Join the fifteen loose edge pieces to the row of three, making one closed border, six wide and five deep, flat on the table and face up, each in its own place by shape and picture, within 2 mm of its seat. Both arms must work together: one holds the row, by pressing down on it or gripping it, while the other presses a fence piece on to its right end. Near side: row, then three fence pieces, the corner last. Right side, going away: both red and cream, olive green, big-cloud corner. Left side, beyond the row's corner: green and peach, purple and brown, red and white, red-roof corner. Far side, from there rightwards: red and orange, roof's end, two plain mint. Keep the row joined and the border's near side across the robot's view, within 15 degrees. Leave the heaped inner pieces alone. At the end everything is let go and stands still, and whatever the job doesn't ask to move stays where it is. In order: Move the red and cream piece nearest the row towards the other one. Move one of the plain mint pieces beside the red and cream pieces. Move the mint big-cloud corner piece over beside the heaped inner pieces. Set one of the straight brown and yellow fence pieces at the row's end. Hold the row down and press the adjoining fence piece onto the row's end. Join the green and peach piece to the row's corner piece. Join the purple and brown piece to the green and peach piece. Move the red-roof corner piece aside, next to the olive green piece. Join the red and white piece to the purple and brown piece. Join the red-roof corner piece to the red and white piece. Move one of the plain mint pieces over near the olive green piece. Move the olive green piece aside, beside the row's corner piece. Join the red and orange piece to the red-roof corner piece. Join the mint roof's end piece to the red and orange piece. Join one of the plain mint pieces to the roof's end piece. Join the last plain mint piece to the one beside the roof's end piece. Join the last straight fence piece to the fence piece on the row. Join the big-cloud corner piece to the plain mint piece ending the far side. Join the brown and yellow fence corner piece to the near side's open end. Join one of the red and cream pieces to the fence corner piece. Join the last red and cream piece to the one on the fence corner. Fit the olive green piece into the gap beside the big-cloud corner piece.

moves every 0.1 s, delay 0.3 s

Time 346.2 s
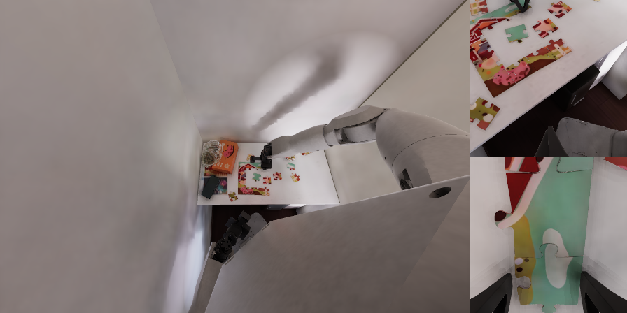C564 R547745349501600498505502600050e609605324 L510702266548562562578501438000e458635132 E462565

R500499500500500500519
R500499500500500500519
R503493500501500500510
R506487499
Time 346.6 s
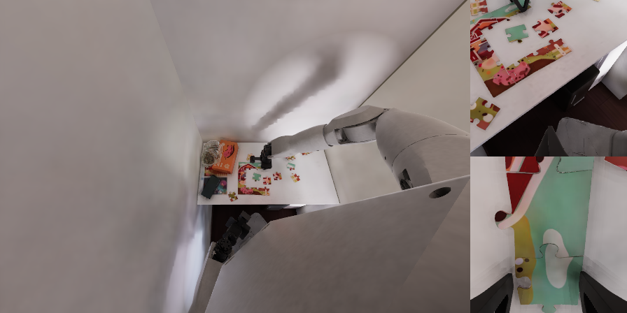C564 R547745349501600498505502600058e609605324 L510702266548562562578501438000e458635132 E462565

R499477486500503500500
R493471478500507499500
R485480468499506500500
R484493463499505500500
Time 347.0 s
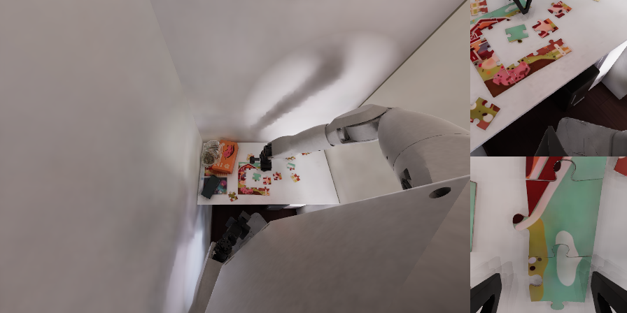C564 R546740346501600499506501600068e612604323 L510702266548562562578501438000e458635132 E462565

R485499462498504500500
R487501462498504500500
R488502468499505500500
R489501475499504500500
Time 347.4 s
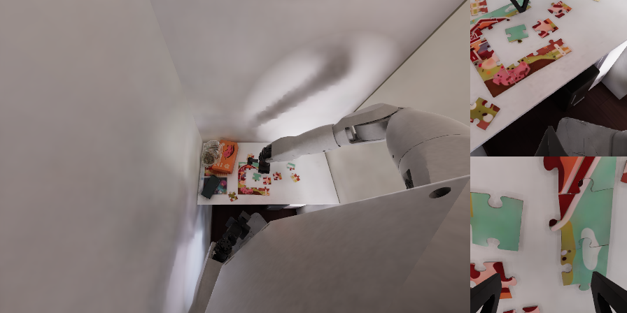C564 R540734335500600499515501599068e615603321 L510702266548562562578501438000e458635132 E462565

R491507483499504500500e492506500
R493511491499505500500e488505502
R492511498500504500500
R491505505501503501500
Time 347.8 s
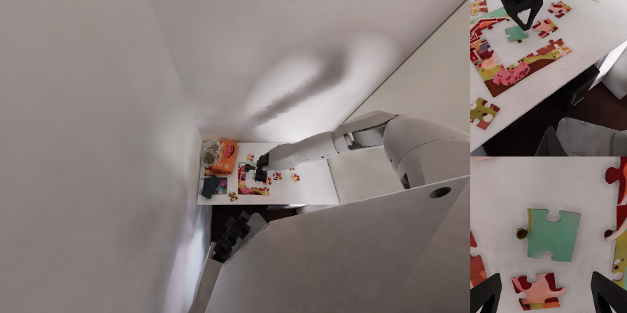C564 R536736325501600498522502598068e615607319 L510702266548562562578501438000e458635132 E462565

R494504505501503501500
R498505504
R498506506500503500500e491498506
R498506505500503500500e491498506
